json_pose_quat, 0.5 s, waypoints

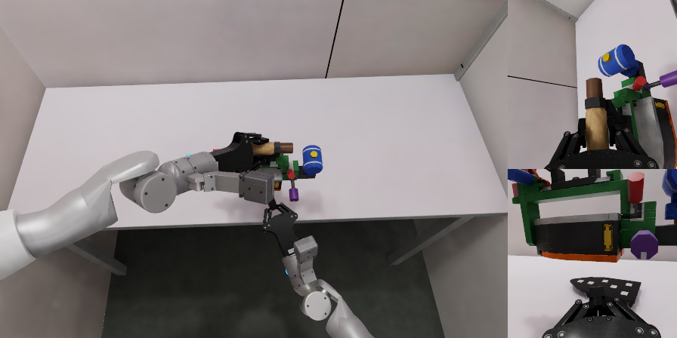R 476 -39 84, 90 36 23, 37 -93 1, 0. L 514 -19 266, 54 -70 -46, -65 -1 -76, 25. Camera 147 -7 867, 47 1 -88, 0 -100 -1
{"right": {"position": [0.476, -0.039, 0.084], "rotation": [0.146, -0.609, -0.121, -0.770], "gripper": 0.000}, "left": {"position": [0.514, -0.019, 0.266], "rotation": [0.030, -0.484, 0.704, -0.519], "gripper": 0.025}}

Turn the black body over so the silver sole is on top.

{"left": {"position": [0.554, -0.018, 0.248], "rotation": [0.022, -0.473, 0.710, -0.521], "gripper": 0.000}}
